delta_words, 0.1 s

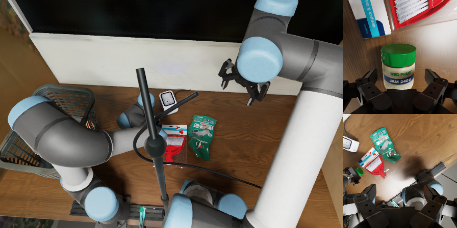R 210 505 412, 0 100 0, 72 0 -69, 85. L -149 1014 575, -17 98 4, -23 -1 -97, 85. Camera 1081, 1 83 55, 100 -1 0

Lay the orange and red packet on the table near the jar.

R right 0 L right 4 up 105 near 1 cw 4 tipright 1 close 4
